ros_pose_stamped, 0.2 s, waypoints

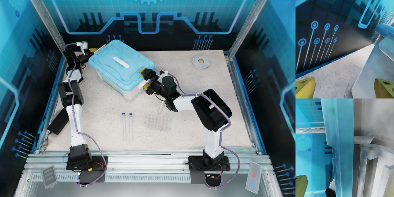R 412 34 169, 64 77 -9, -5 -8 -100, 89. L 666 318 107, 56 -83 0, -75 -50 42, 65. Camera -169 0 953, 50 0 -87, 0 -100 0
right_pose: {position: {x: 0.4125, y: 0.0336, z: 0.1695}, orientation: {x: -0.697, y: 0.248, z: -0.231, w: 0.632}}
right_gripper: {position: 0.0888}
left_pose: {position: {x: 0.6659, y: 0.3184, z: 0.1066}, orientation: {x: 0.680, y: -0.191, z: 0.539, w: 0.460}}
left_gripper: {position: 0.0646}

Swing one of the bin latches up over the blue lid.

right_pose: {position: {x: 0.4125, y: 0.0336, z: 0.1666}, orientation: {x: -0.699, y: 0.249, z: -0.228, w: 0.630}}
right_gripper: {position: 0.0894}
left_pose: {position: {x: 0.6697, y: 0.3121, z: 0.0999}, orientation: {x: 0.684, y: -0.187, z: 0.533, w: 0.461}}
left_gripper: {position: 0.0659}
